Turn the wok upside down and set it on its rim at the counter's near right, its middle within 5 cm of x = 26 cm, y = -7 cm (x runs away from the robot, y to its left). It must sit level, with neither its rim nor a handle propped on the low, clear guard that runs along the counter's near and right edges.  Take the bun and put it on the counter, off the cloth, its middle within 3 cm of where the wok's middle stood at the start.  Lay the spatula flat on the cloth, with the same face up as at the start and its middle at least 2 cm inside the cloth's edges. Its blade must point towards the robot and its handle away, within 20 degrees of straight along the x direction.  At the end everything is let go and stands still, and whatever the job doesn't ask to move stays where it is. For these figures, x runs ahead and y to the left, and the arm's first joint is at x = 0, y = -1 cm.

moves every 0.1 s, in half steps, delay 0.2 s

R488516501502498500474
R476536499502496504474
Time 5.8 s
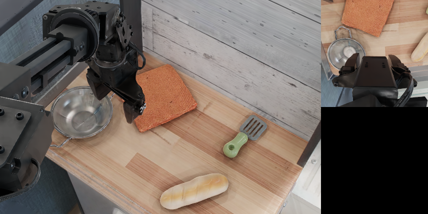C556 R480636340506600495427508568056

R480532498500498504485
R479530496498498504500
R480532498500498504500
R479534494
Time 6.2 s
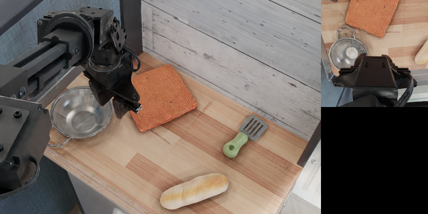C556 R479638342507600499425506566031

R479534492496498504500
R481532494
R481530492494500505500
R483530494496500504500
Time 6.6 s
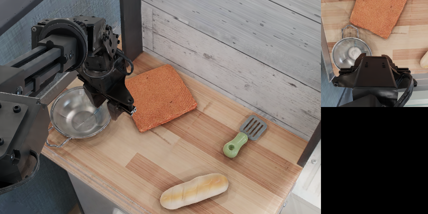C556 R476640342507600503423504564030

R483530494496502504500
R487528491494502505500
R489522491494502505500
R493518493494502505500
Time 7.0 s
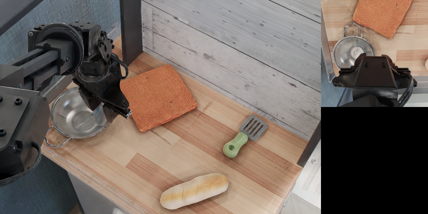C556 R474643343507600504422503563030

R493518493494504503500
R493518491494504503500
R493516493494502503500
R495512494
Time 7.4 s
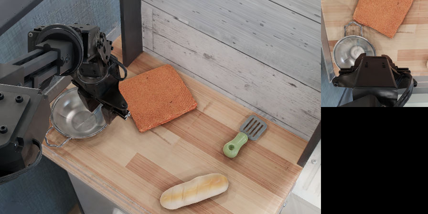C556 R474644342506600503422503563030

R498508496
R498504498
hold
hold
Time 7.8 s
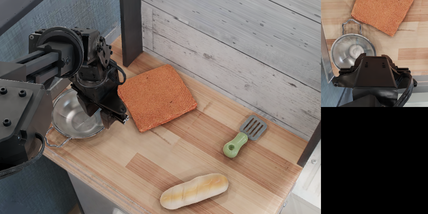C556 R473645342505600501422504563030

hold
R500512500
R500522498
R500526496
R500522496
R500516496
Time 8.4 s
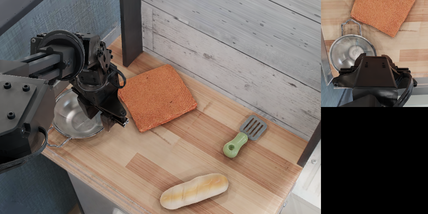C556 R473648342505600501423503563030

R500516496
R500516496
R500516498
R500510498
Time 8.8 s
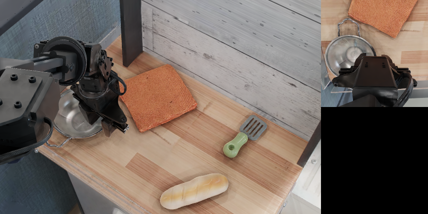C556 R473651342505600501423503563030

R500506498
hold
hold
hold
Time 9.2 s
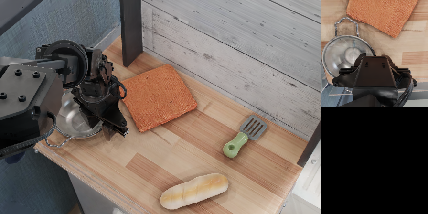C556 R473653341505600501423503563030

R500500500500500500470
R500500500500500500470
R500500500500500500484
R502500500500500500492
R502500500500500500492
